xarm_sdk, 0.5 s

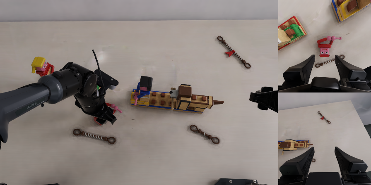R 236 -345 209, 57 -11 -81, -18 -98 0, 64. L 259 135 64, 1 -2 -100, -62 -78 0, 63. Camera -4 8 698, 47 -1 -88, -2 -100 0
right.set_servo_cartesian([235.5, -345.1, 209.1, -179.8, -35.7, -10.8])
right.set_gripper_position(545)
left.set_servo_cartesian([259.2, 134.6, 64.3, 179.8, -1.2, -38.7])
left.set_gripper_position(541)

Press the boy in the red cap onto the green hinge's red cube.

right.set_servo_cartesian([233.5, -344.4, 206.8, -180.1, -34.7, -10.0])
right.set_gripper_position(548)
left.set_servo_cartesian([257.8, 137.7, 60.2, 179.7, -0.5, -38.4])
left.set_gripper_position(539)
